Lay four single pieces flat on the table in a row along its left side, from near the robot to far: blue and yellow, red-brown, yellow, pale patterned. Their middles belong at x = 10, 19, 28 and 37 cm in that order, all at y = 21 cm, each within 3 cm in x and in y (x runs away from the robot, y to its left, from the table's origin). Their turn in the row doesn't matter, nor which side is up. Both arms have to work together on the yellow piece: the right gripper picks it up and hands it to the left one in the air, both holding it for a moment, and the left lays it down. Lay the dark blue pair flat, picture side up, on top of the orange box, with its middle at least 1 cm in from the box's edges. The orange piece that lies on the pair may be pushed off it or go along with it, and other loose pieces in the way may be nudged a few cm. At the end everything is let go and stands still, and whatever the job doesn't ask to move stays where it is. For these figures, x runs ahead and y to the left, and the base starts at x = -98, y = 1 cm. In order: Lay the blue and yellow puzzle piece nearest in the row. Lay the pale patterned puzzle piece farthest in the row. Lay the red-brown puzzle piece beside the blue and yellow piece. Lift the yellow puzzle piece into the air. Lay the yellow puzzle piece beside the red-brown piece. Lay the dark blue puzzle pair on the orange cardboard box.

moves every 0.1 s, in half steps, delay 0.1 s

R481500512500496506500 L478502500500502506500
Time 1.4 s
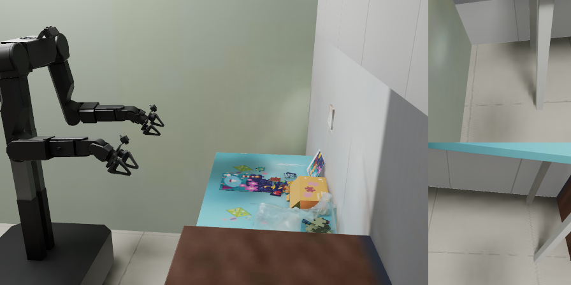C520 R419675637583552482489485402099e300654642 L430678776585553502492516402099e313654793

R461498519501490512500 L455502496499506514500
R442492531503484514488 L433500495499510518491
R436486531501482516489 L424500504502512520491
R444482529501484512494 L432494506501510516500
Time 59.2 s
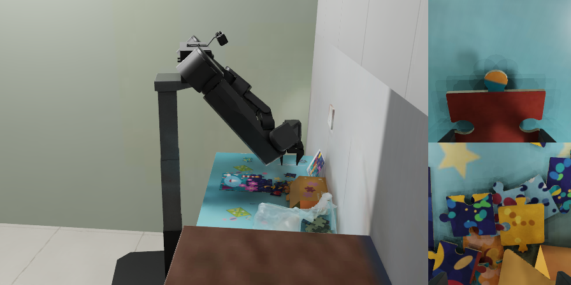C520 R584684669502600505600498503062e556625593 L564703743501600500403501475049e520602777

R522554502488492505500 L492494497500502502511
R508554503494500503500 L494474499
R506532495 L501454494494502498500
R503514492e510486505 L505444492490504495500
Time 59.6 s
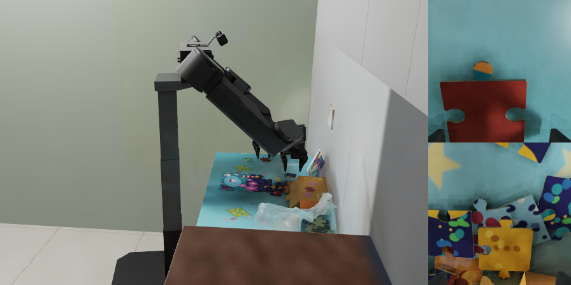C520 R587692670499600501600500506062e560621600 L561702741499600499403498476059e519601777

R500504498e512484503 L510446501492502495500
R504500494 L518452496491500493500e481482516
R508496499 L517458489487502493500e481488514
R504498500 L513466491487500493500
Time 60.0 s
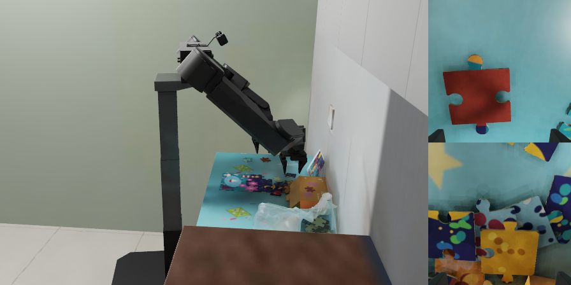C520 R586692670499600500600501508062e561620601 L563694740501600492402499479059e517598780

R504498500 L496478498492502497500
R504498498 L498480500494502497500
Re512484501 L502480496492500495500
Re512482501 L504478496492500495500
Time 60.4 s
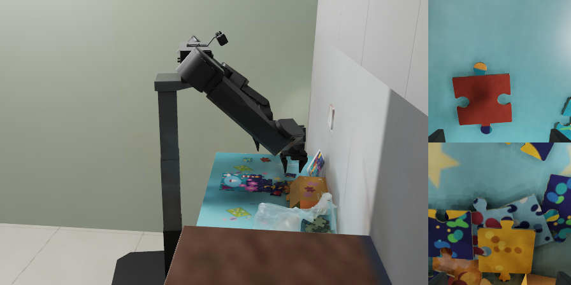C520 R586692671499600501600501508062e562619601 L563691738502599487402499480059e515597781

R505502492 L502476498492502495500
R500502496 L504480500494502497500
R498504498 L506484503
R496504500 L510486505
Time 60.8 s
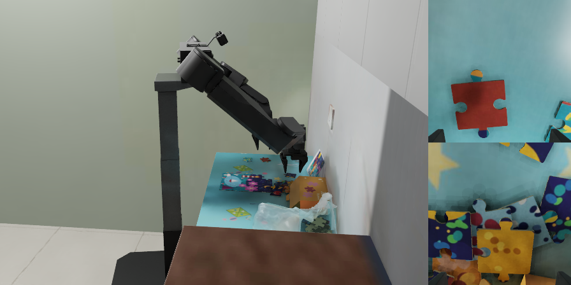C520 R587692671500600500600500508062e563618601 L562690737502599484402499482059e514596782

L509488507
R498502498 L510488505
R498502500 L509488507
L509488507
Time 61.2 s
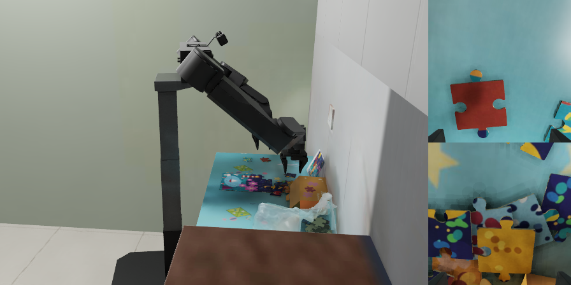C520 R587692670499600500600501508062e563618601 L562690737502599484402499482059e514596782

L505490506
L504494502
L504496498
L504496498
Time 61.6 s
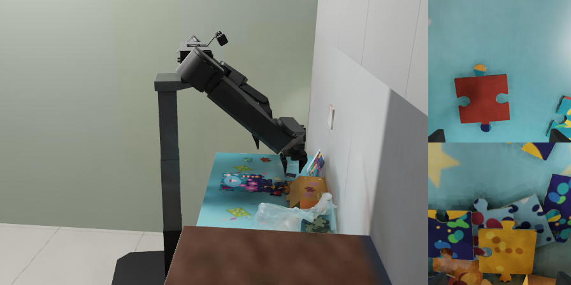C520 R586692670499600500600501508062e563618601 L562689738503599483402499481059e514595782

L502496498
L502498498
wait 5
R502508500500500500479
R502518498500502500479
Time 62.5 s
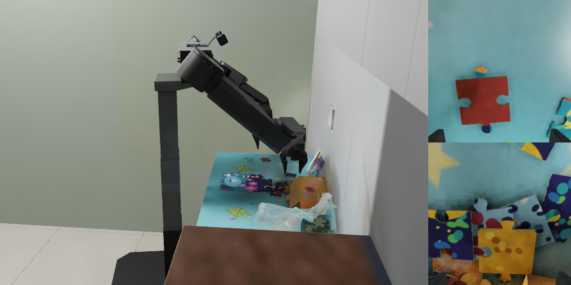C520 R587693670499600501600501507046e563618601 L562689738503599483402500481059e514595782

R503526494498502498473
R499528494498502500485
R494530497498502500482
R490534501498500500492
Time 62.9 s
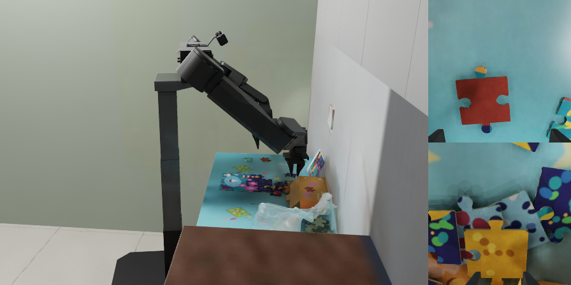C520 R589696668501600500600499504019e562618602 L562689738503599483402500481059e514595782

R484534503
R482534502
R486528503
R486526503
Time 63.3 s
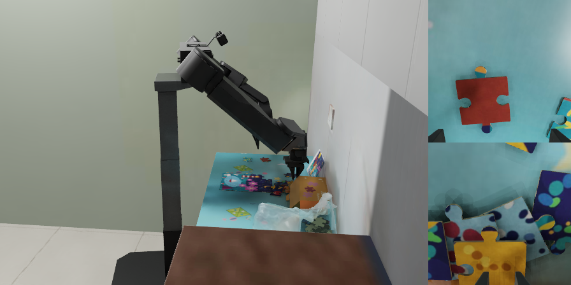C520 R590700668501600500600499503014e562618604 L562689738503599483402500481059e514595782

R484524503
R482524502
R482524502
R484520505
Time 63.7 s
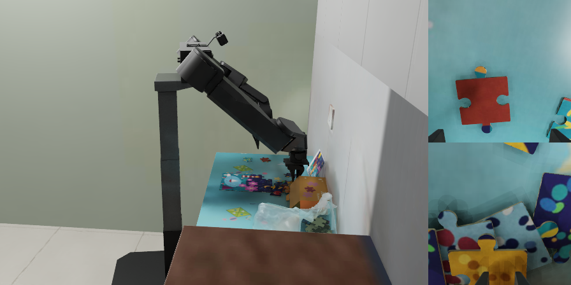C520 R590703668501600500600499503014e562619605 L562689738503599483402500481059e514595782

R484516505
R484514503
R484512503
R484512503
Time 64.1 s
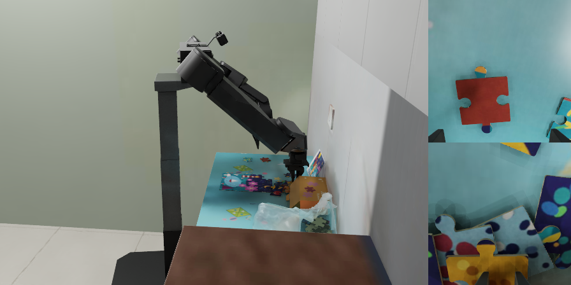C520 R590703668501600500600499503014e562619606 L562689738503599483402500481059e514595782

R484512505
R484512505
R486508505
R488506503
R490506503
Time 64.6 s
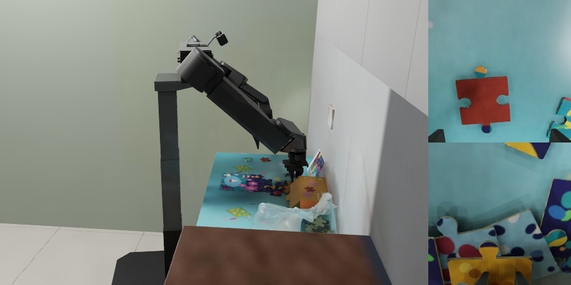C520 R589704669501600499600499505014e561619607 L562689737503599483402500482059e514595782

R490506503
R490506501
R490506501
R490506501
R490506501
R490506501
R490506501
R490506501
R490506501
R490506501
R496506506
R499506510
R503506514
R507504515
R505504512
R509504511
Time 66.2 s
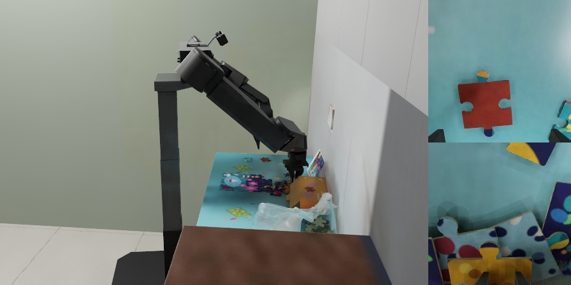C520 R589704670500600499600500505014e561619608 L563689737503599483402500482059e515595782

R511504511
R511506509
R508506503
R506506496
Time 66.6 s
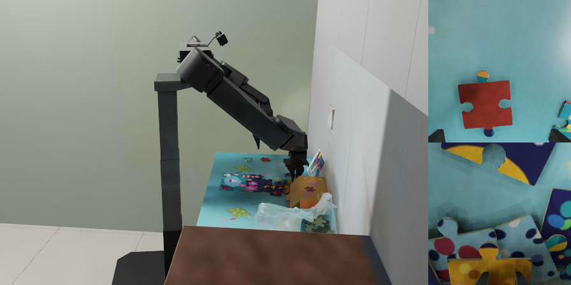C520 R590704672499600500600501505014e561618611 L563689737503599483402500482059e515595782

R506504496
R504504494
R506504494
R504504494
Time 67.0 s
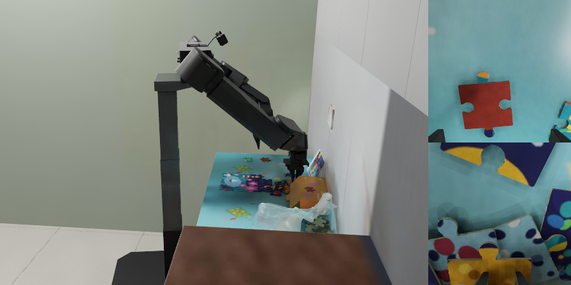C520 R590704672499600500600501505014e561618611 L563689737503599483402500482059e515595782

R504504496
R506504496
R504504496
R504504496
R504504496
R506504496
R504504496
R504492496
R502480498
R502480500502502500518
R504482506504500500518
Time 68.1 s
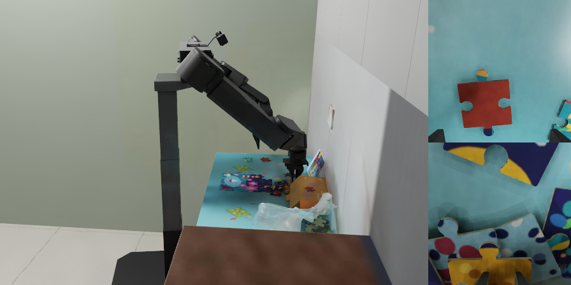C520 R588704673499600498600501505026e561619611 L563689737503599483402500482059e514595782

R512482501502502498529
R512482501502502496520
R512488505504502496516
R510496503502502498507
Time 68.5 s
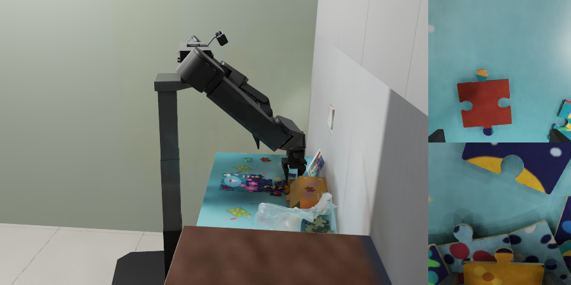C520 R587703673499600499600501505052e561619611 L563689737503599483402500482059e514595782

R514496499
R516492497
R518490497
R518490497
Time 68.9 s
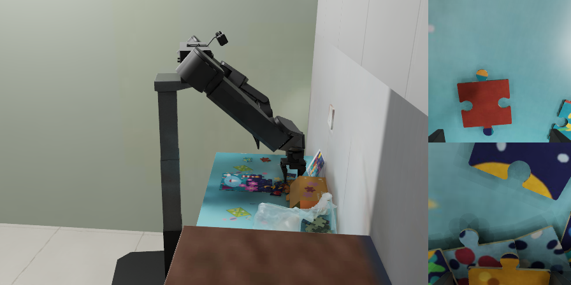C520 R587704673499600499600502505055e561619611 L563689737503599483402500482059e514595782

R518488497
R518490497
R516490497
R514492497
R514492497
R512492497
R506496498
hold
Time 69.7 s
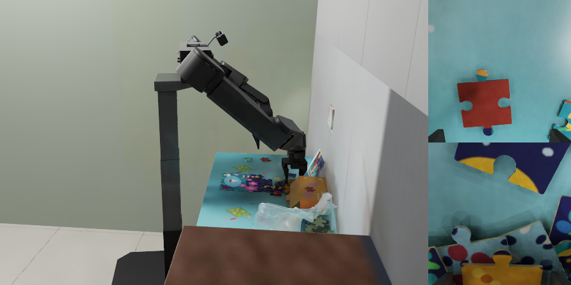C520 R589703673499600499600501504055e561619611 L563689737503599483402500482059e514595782

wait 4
R500498504
R502500506
R502504504
R502508502
R500510502
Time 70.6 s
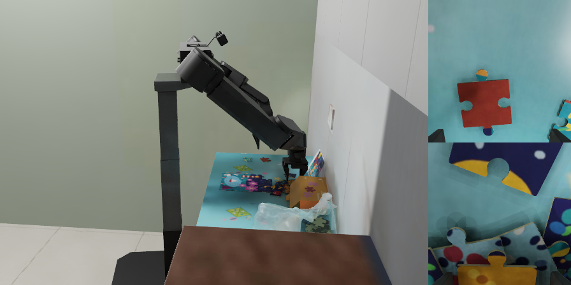C520 R589703673500600500600500504055e561618611 L563689737503599483402500482059e514595782

R500508502
R498508500
R498508500
R498506500
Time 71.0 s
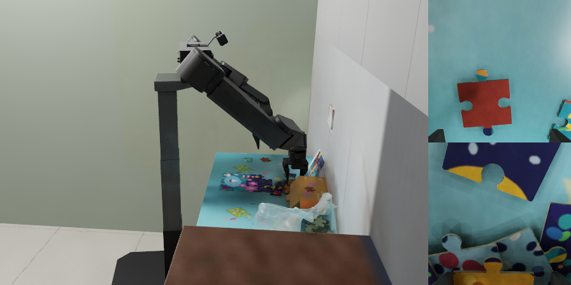C520 R590704674500600500600500503055e561618612 L563689737503599483402500482059e514595782

R496506500
R496506500500498500495
R496504500500498500495
R496504498498500500495
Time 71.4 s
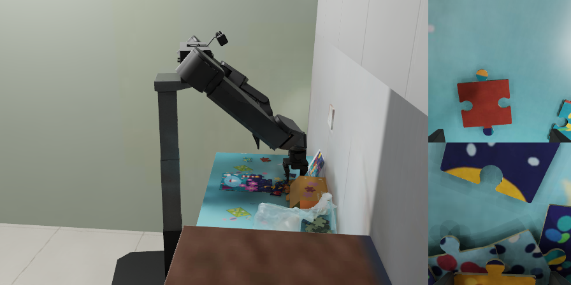C520 R590704674500600501600500504050e561618612 L563689737503599483402500482059e514595782

R496504500500500500495
R496504502500498500495
R498502500500500500495
R498502500500500500495
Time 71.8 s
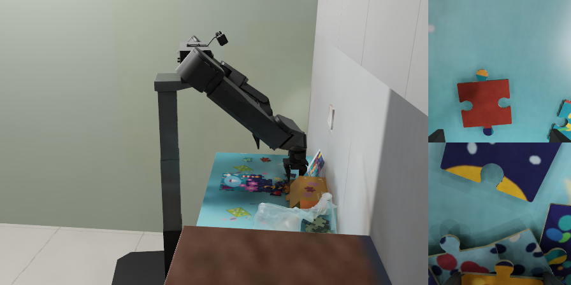C520 R590704674500600500600500504045e561618612 L563689737503599483402500482059e514595782

R498502500500500502495
R498502500500500502495
R500494504500500500507
R500486506
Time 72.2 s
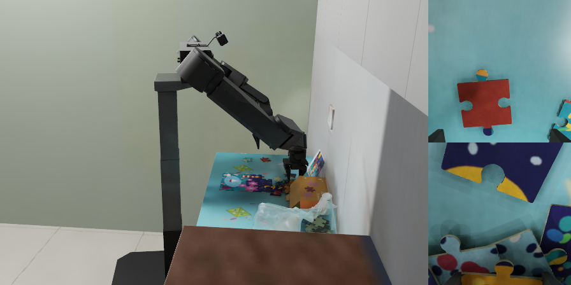C520 R590704674500600500600500504045e561618613 L563689737503599483402500482059e514595782

R497480514
R498478520
R498470524
R500462526
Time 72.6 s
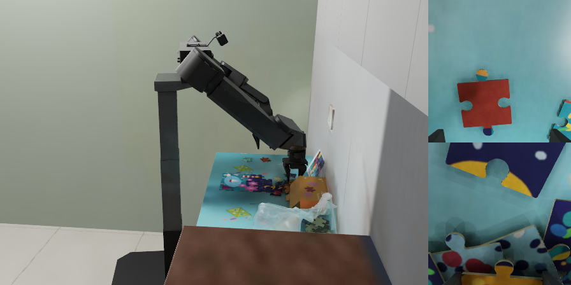C520 R589703673500600496600501504045e561618613 L563689737503599483402500482059e514595782

R504466526508500499500
R506476521506500498500
R505484510
R503486510
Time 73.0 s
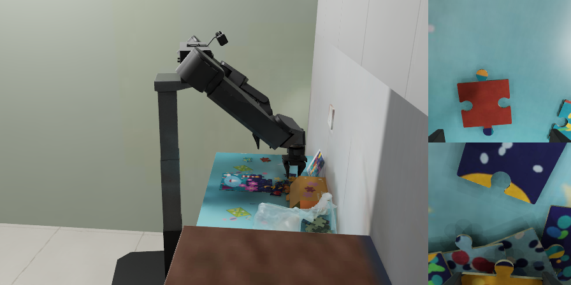C520 R589701675500600497600500504045e562618613 L563689737503599483402500482059e514595782

R503486510
R503486510
R505488508
R504492504
R502498502
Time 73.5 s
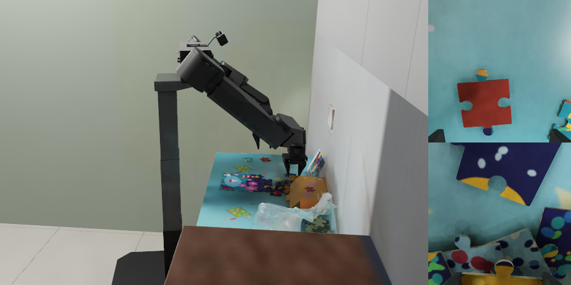C520 R589699676500600499600500504045e562617613 L563689737503599483402500482059e514595782

R498500502
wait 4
R498492502508500501500 L501496492492500499500
R496484504516500501500 L499494482484502499500
R492474501528500500500 L498490476478502498500
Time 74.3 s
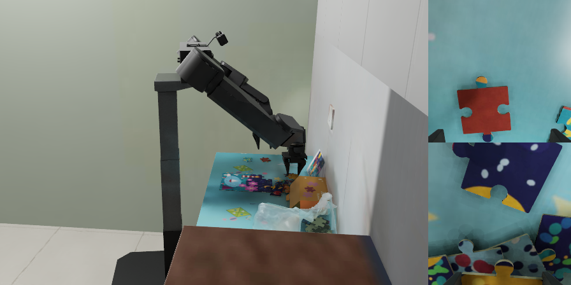C520 R589696679500600505600500505045e562618609 L563688734503597477402499483059e514595782

R493474493532504501500 L498488472472502498500
R483474493536502501500 L496486470470504498500
R470476502538500503500 L492492471470504498500
R466476501538500501500 L490496471468504499500
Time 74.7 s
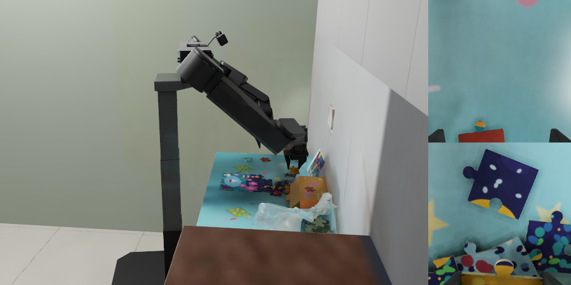C520 R588689680500595531600499503045e561620597 L563684726505589454401498487059e513595783

R470476500538502501500 L490496471468502501500
R466480495538502501500 L494496469470502500500
R466482495536502501500 L493496463468504499500
R460486493536500501500 L491496459466504499500
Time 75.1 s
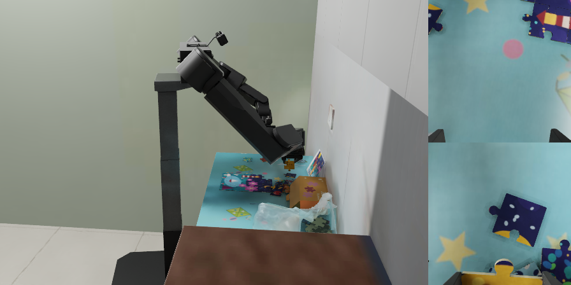C520 R582682682500579561600499501045e554624584 L562680719504572431400497491059e512597782

R460488495536500501500 L494498455468506499500
R457490490534502501500 L492498453466506499500
R457492490534502501500e445538457 L496498454466504499500
R452492492536502501500e445536461 L494502455468504501500
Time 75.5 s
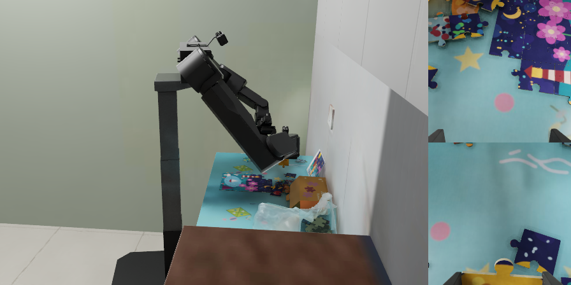C520 R575677683502558581600498499045e547629576 L561677710502552415400497495059e514601780

R454492494536502503500 L494502455466506499500
R455494490534500501500 L494502453466506499500
R461492491534502501500 L492504453468504501500e508548473
R456496492534502503500 L492508453468504501500e509550469
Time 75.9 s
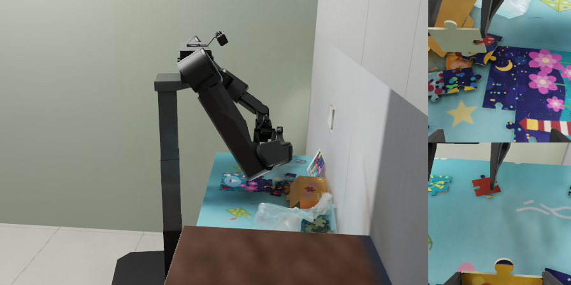C520 R569672683502536593600499498045e540634571 L561675704499532405400499500059e516606777

R458498493530502502500 L494508453468504501500
R471506492516502501500 L497512468482502501500
R479506490514502501500 L496512474486502501500
R481500492516502499500 L490510477484502503500
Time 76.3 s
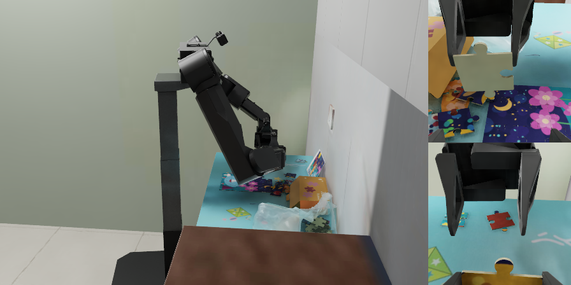C520 R563669684503516599600500497045e534637569 L561673698498514401400500502059e518612772

R479508492512502501500 L492514475486502503500
R477510492512500503500 L486516473488504503500
R485512493 L487518481494504504500
R487514493504502500500 L485518483494504504505
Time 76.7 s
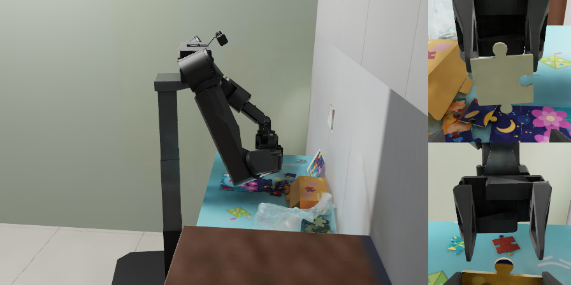C520 R560667684503506600600500497045e531639569 L561673695497506400400501503059e519614770

R485510493508502501500e476514498 L487514481492504501505
R479512492510502503500 L488514477490504501500
R484514495506502502500 L485516481494502504500
R490520495 L485518487
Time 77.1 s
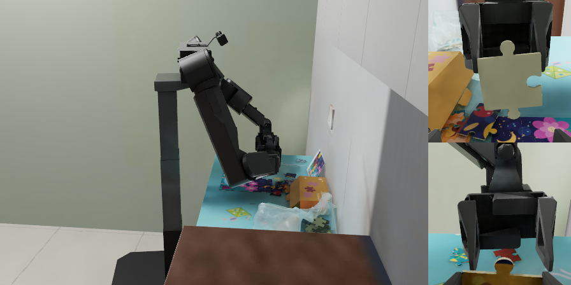C520 R558666683504499600600500496045e529640568 L561673693496499400400502504063e520616768

R496516498 L485514493
R494516498 L489512493
R494514498 L489512493
R494514498 L489512493
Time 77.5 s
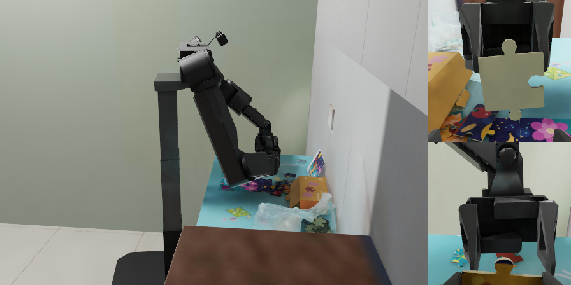C520 R558667683504499600600500496045e528640568 L561674693496499400400501504063e520617767

R494512498 L491510493
R498510498 L495506494
R500506498 L498502496
R502506498
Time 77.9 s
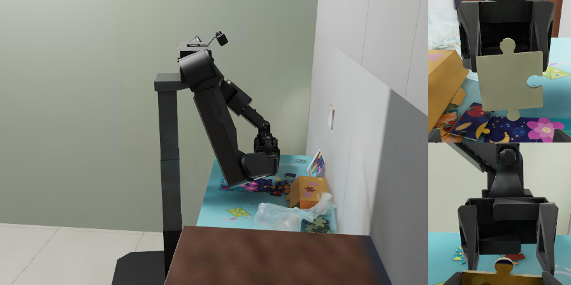C520 R558667683504499600600500496045e528641568 L560674692496499400400501504063e520617767

hold
hold
hold
hold
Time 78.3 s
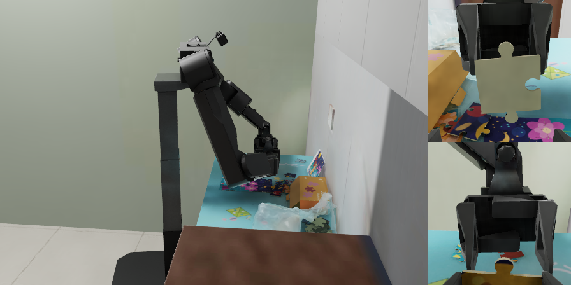C520 R558668682504500600600500496045e528641568 L560675692496499400400500504063e520617767

hold
L495500488502502506500
L490500475503502510500
L489496465501502512500
L487494467501504510500
L494490475
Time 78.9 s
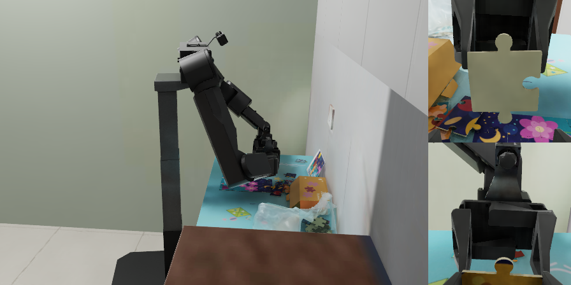C520 R558668682504500600600500496045e528641568 L557677687494504400401492505063e520618766

L500488480
L501490482
L500490480
L500488480
